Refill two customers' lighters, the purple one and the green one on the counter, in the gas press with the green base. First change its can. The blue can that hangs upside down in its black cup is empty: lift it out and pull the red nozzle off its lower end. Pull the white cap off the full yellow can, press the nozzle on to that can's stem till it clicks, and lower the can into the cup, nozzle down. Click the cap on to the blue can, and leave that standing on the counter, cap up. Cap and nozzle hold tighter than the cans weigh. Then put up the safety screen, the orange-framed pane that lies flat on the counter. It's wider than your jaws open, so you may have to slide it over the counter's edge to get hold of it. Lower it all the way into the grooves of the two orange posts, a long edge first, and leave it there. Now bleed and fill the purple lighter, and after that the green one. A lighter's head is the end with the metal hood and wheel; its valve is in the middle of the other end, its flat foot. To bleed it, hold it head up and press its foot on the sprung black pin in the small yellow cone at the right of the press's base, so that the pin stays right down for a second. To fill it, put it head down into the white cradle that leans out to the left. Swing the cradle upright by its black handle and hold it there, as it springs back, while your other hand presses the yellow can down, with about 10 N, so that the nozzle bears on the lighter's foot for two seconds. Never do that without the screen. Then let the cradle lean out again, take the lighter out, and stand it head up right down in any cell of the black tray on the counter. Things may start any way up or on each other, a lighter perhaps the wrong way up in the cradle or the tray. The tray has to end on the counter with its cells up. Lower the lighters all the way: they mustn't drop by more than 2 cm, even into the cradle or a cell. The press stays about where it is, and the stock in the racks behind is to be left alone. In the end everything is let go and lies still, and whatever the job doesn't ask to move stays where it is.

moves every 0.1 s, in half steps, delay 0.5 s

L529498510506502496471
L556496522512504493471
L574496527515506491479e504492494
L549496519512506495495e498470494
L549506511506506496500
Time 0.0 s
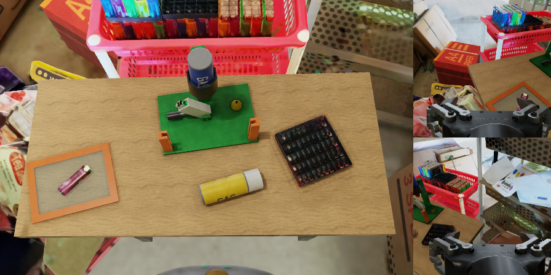C570 R634625295458557571587502550104e619617172 L378666295529560574594497465100e385630152

L559500520512504493500
L576498527515506491500
L549498517510504493500e494498504
L549496517510506493500e490496507
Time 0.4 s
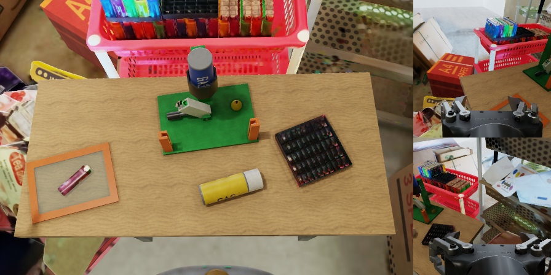C570 R634625295458557571587502550104e619617172 L388665299534552578592497462076e385631152

L561500520512506493500
L576498525513506491500
L551496517510506493500
L549496517510506493500
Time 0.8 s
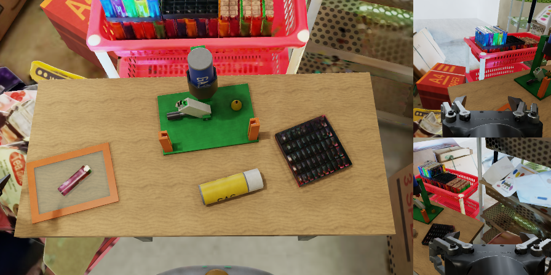C570 R634625295458557571587502550104e619617172 L399665303539544581591496459076e385631152

L560496524514506493500
L574496527513506491500
L549496517510504493500
L551496515510506493500
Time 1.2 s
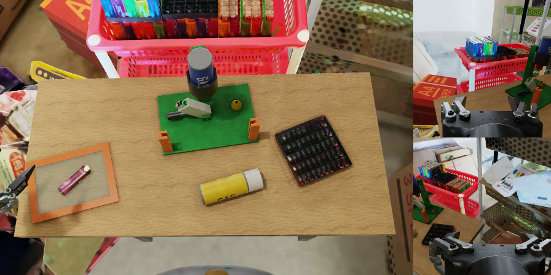C570 R634625295458557571587502550104e619617172 L410665307543535583589495455076e384633154

L560496522514506493500
L574496527516508493500
L549498517508504493500
L549496517508504493500
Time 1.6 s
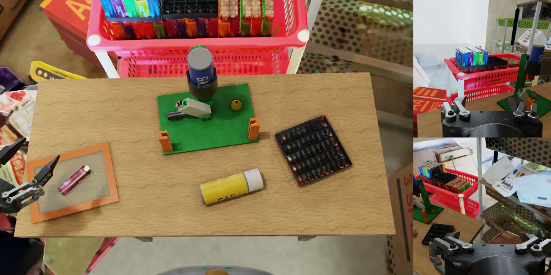C570 R634625295458557571587502550104e619617172 L421664311548526584588494452076e381637158

L560494522514506493500
L574494525515508491500
L545500517510504493500
L547498517510504493500
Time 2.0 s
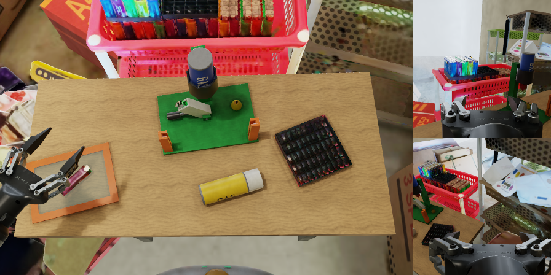C570 R634625295458557571587502550104e619617172 L432663315551517584586495449076e377642163

L558498524512504493500
L570496528514508493500
L545498517510506495500
L543498519510504493500
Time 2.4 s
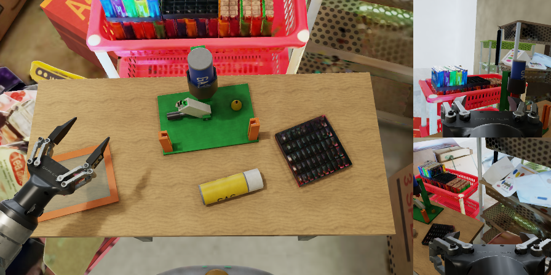C570 R634625295458557571587502550104e619617172 L444662319555507583584495445076e374647172

L556498524514504493500
L568496528513506491500
L543498521508502493500
L543496521510502493500
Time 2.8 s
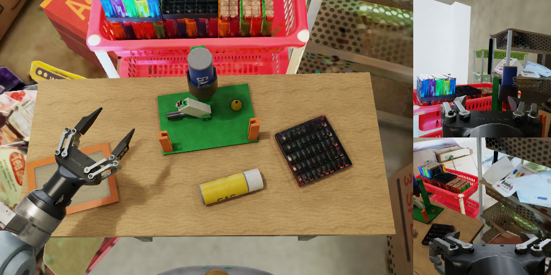C570 R634625295458557571587502550104e619617172 L456661324558497581581496442076e373657182

L558496524514504493500
L568496528515506491500
L543498519510504493500
L540496525506504496500
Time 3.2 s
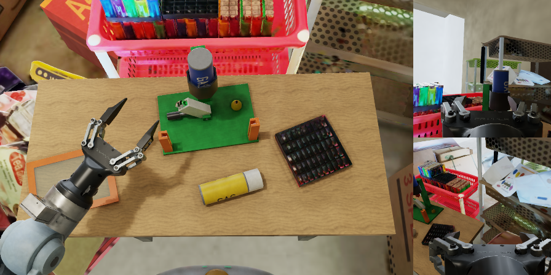C570 R634625295458557571587502550104e619617172 L466661327560488579579497439076e377667189

L550490537508504497500
L546490533506502496500
L536490534
L530490534
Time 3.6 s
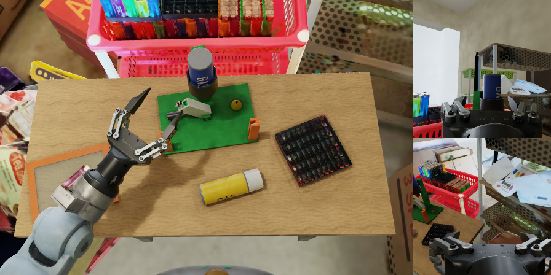C570 R634625295458557571587502550104e619617172 L476660332561478576578499437076e385678197

L526486534
L515494521
L513494517
L513496517
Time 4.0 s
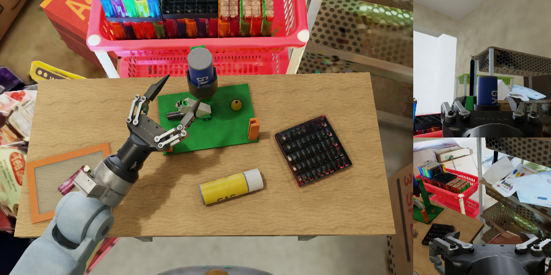C570 R634625295458557571587502550104e619617172 L486658339562475574576499435076e392685205

L513492517
L509496515
L509496513
L507498512
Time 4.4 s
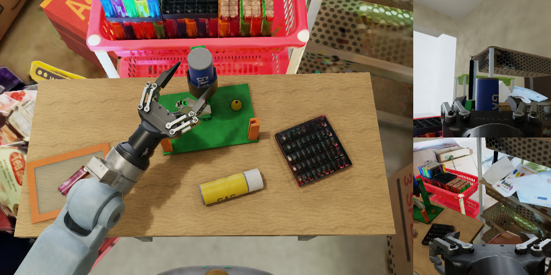C570 R634625295458557571587502550104e619617172 L489657343562475574576499435076e396689210

L507498510
L507498510
L507498510
L505498508
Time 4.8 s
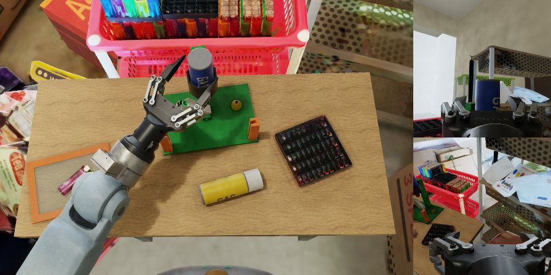C570 R634625295458557571587502550104e619617172 L491656345562475574576499435076e398690213

L502500506
hold
hold
hold
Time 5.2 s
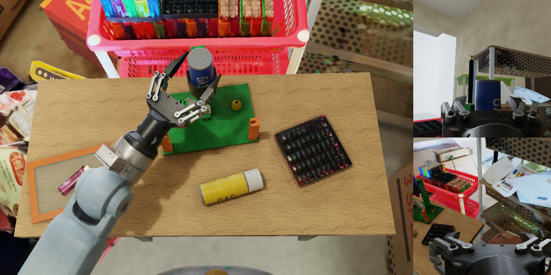C570 R634625295458557571587502550104e619617172 L493655347562474574576499435076e399691214

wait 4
L500500500502500500460
L500500500502500500460
L500500500500500500460
L500498498500500500460
L498498500500500500460
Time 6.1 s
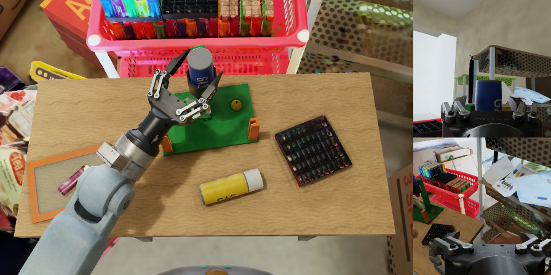C570 R634625295458557571587502550104e619617172 L493655347562475574577499436076e400691215

L498498500500500500460
L498498500500500500460
hold
hold
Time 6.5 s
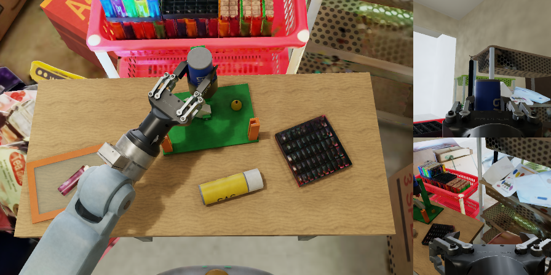C570 R634625295458557571587502550104e619617172 L493655347562474574576500436044e400691215

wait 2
R482506501500496500460 L498468500
R464512500500492500460 L498438500
R462512500500490500460e493474486 L498428498
R462512500500490500475e491464485 L498428498
R462520500498490498487 L500426498
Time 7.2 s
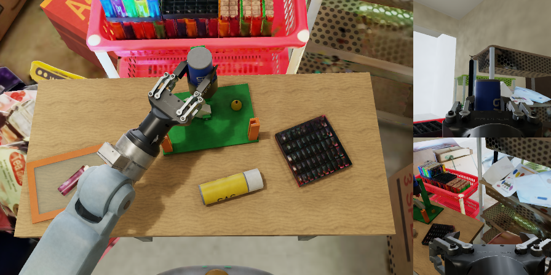C570 R634625295458557571587502550104e619617171 L493655347562474574576500436044e400691216

R462516500498492498495 L500428498
R462514500500492500500e493468488 L500428496
R458514501500490500500e491460489 L500426498
R464518498496490498500 L500426498
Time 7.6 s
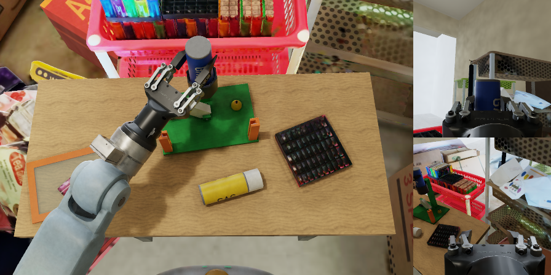C570 R626627295453556568583502556053e618614170 L493643348562476574577499436044e400691219

R456516501498488500500 L495448486513500509490
R446516502500486500500 L490466477521500519490
R440520502500486500500e498486498 L486494473526500526490
R440518502500486500500e498486500 L486514471528500526490
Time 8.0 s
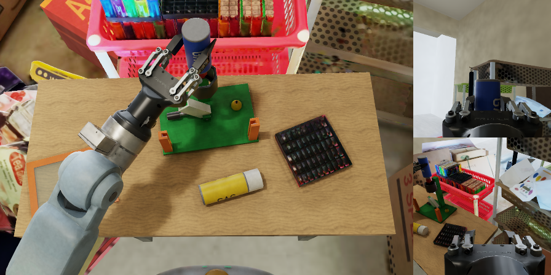C570 R618630295449557565579502561051e617611168 L493630348562475574577499436044e399690224

R442524498498486500500 L486532471526500528490
R440522500500486500500 L486536471526500528490
R438522502500484500500 L484534473526500526490
R438518502500484500500 L484536473524500527490
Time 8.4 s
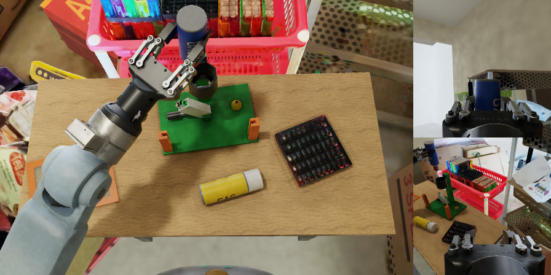C570 R608633296443556560573502568051e617608168 L491624343566472570575520437044e394687224

R440518502500486500500 L484536473524500529490
R440518502500486500500 L484534473526500528490
R440518500500484500500 L484534473526500528490
R440518500500484500500 L484534473526500526490
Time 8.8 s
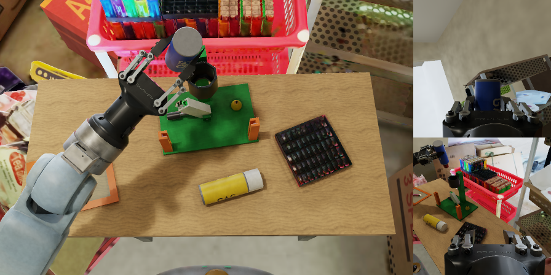C570 R597637296438557554566502575051e617608169 L488629337571472565569546444044e384681219

R440520502500486500500 L482532473526500526490
R440520502500486500500 L482534473526500526490
R440518500500486500500 L480532473526498526490
R440518500500486500500 L482532473524498527490
